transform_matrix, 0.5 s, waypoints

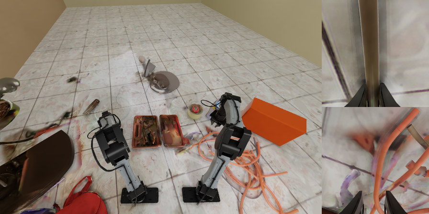R 375 -308 126, 0 0 -100, -76 -65 -1, 23. L 321 351 13, -1 1 -100, 14 -99 -1, 13. Camera -66 76 841, 64 -3 -77, -1 -100 3
right matrix: 0.654 -0.757 0.005 0.375 -0.757 -0.654 0.005 -0.308 -0.001 -0.007 -1.000 0.126; gripper: 0.023
left matrix: 0.990 0.138 -0.010 0.321 0.138 -0.990 0.005 0.351 -0.009 -0.006 -1.000 0.013; gripper: 0.013

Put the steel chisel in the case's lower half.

left matrix: 0.990 0.138 -0.011 0.324 0.138 -0.990 -0.005 0.338 -0.012 0.003 -1.000 0.051; gripper: 0.000
